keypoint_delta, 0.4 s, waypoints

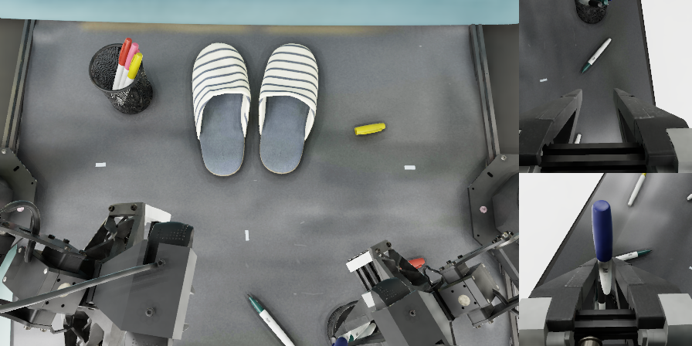R 96 554 -33, -65 68 -34, -46 1 89, 10. L -80 469 1, 53 84 -14, -14 -8 -99, 27. Camera 784, -1 96 28, 100 1 0

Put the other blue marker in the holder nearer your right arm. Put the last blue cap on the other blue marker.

R535553498500505507509504489 L481514510501500495483512507
